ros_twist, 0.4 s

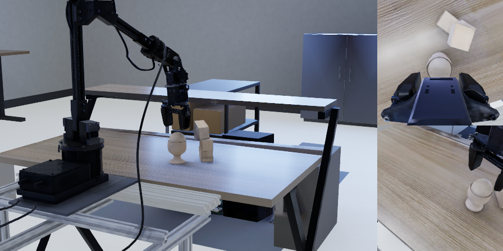R 267 -90 104, 8 -4 -100, -38 -93 1, 55. Camera -936 -734 374, 87 44 -20, 45 -89 0

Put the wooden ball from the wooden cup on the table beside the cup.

twist: {linear: {x: 0.009, y: -0.001, z: -0.025}, angular: {x: 0.00, y: 0.00, z: 0.00}}
gripper: {position: 0.056}
